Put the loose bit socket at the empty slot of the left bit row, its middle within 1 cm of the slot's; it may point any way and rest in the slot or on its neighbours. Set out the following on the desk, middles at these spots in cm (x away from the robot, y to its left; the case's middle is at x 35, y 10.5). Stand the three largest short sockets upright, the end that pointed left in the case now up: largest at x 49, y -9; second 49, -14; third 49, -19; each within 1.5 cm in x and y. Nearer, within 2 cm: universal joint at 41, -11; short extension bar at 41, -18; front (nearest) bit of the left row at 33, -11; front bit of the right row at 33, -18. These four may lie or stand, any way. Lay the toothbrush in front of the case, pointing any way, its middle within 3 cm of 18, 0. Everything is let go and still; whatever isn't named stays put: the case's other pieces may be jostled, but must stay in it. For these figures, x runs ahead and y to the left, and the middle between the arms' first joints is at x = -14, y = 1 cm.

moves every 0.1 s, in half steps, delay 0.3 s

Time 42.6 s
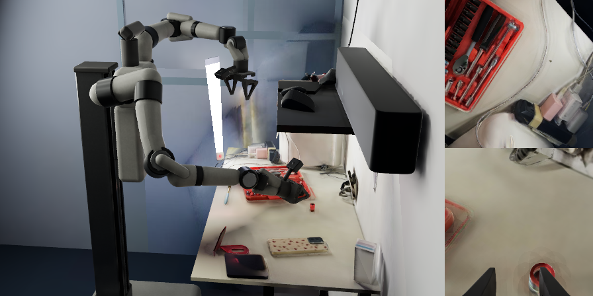C520 R574694657577543547553497415025e454650618 L519628731498600501438498579089e451569790

R492488569476472505500
R496484573476472505500
R494490571474472505500
R492494569475474507500
R491496565475474507500
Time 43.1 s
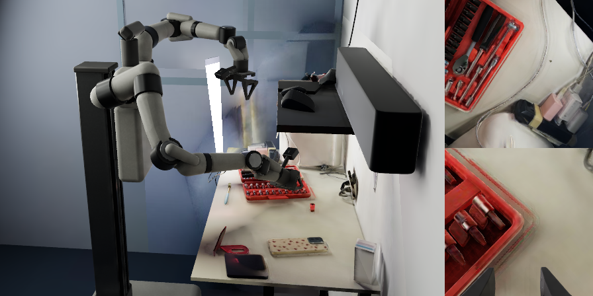C520 R570694673562559552572483433025e461642619 L519628731498600501438498579089e451569790

R491494567475472507500
R493492567474472505500
R494492569474474505500
R492492571475474507500
R492492569477474507500
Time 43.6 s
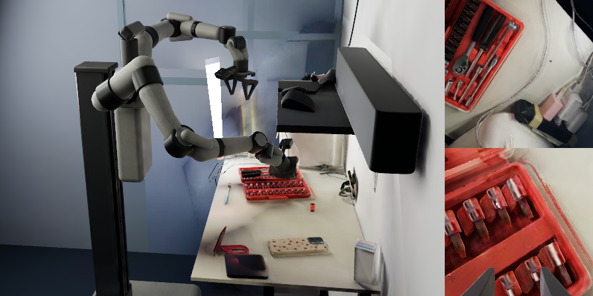C520 R567694691545574550587475458025e471634626 L519628731498600501438498579089e451569790

R499490542486484502500
R498494536488486501500
R493506531482486504500
R492504539484486504500
R496492537492488503500
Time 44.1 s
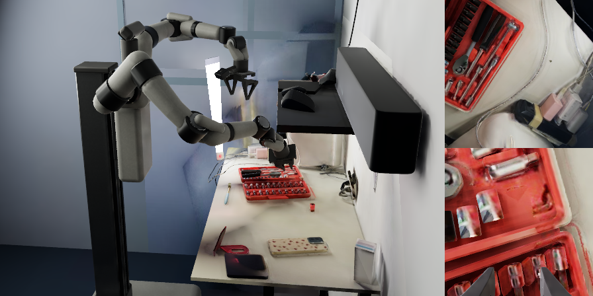C520 R565692706532584544595474481025e479627637 L519628731498600501438498579089e451569790

R502504518494494501500
R503516506494498501500
R500520504496498500500
R497516512498496502500
R497514510
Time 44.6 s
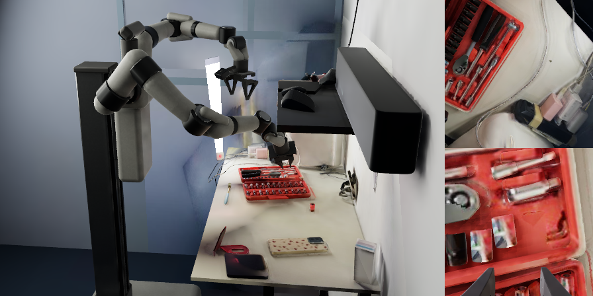C520 R565693712527589538596475491025e482624645 L519628731498600501438498579089e451569790

R497514508498498500500
R497512508498496500500
R497514506
R498512504
R498508502
